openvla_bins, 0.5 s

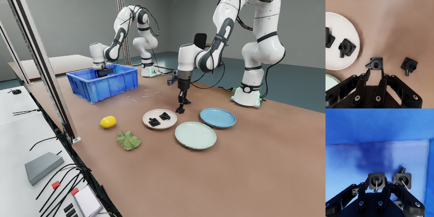R -501 -183 1228, 2 87 50, -62 40 -67, 54. L 128 -28 914, 0 87 49, 36 -46 81, 40. Camera 479, 0 -87 -49

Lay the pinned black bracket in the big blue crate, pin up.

128 128 128 128 128 128 39 129 128 128 128 128 128 115
